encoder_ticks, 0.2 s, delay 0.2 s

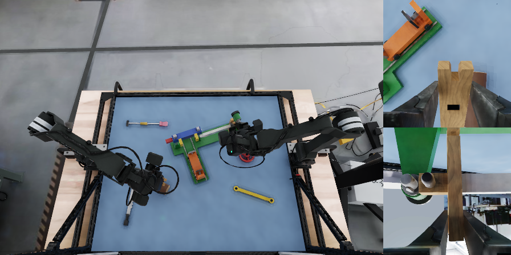R joints 2 85 45 -24 55 -121, 130 -160 140, 81 29 -51, -34 94 0, 12. L joints -28 83 57 -39 -17 -1, -112 145 137, 7 -51 -86, -91 33 -27, 28. Camera -301 10 1031, 42 1 -91, 0 -100 -1
2073,3014,2558,1771,2678,672,12,1726,2996,2699,1603,1850,2038,28

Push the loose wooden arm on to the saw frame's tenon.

2073,3014,2558,1771,2678,672,0,1745,2917,2618,1668,1826,2016,0
